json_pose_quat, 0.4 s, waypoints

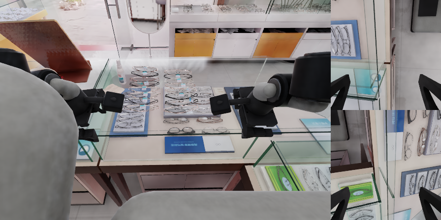R 366 -153 315, 27 0 -96, 96 -1 27, 89. L 354 250 315, 17 -17 -97, -99 0 -17, 89. Base. Camera 64 61 668, 70 1 -71, 0 -100 -1
{"right": {"position": [0.366, -0.153, 0.315], "rotation": [0.096, 0.703, 0.699, 0.094], "gripper": 0.089}, "left": {"position": [0.354, 0.250, 0.315], "rotation": [0.001, -0.696, 0.708, -0.121], "gripper": 0.089}, "base": [0.000, 0.000, 0.000]}

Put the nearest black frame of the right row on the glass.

{"right": {"rotation": [0.096, 0.703, 0.699, 0.093]}, "base": [0.020, -0.004, 0.003]}
